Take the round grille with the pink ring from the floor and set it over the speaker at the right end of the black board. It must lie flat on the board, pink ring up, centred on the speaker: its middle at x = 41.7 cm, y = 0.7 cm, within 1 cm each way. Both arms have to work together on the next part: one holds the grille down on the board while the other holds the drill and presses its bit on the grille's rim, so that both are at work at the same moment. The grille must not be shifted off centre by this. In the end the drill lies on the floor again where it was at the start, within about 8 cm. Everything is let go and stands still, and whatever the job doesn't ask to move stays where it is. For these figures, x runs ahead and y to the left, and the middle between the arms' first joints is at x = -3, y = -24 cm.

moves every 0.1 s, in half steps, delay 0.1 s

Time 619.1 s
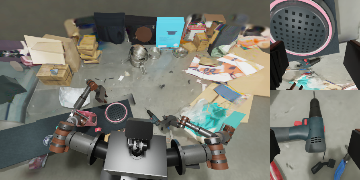C555 R573837396463575555583500556073e669766324 L434803431534594499501500600056e377771373

done
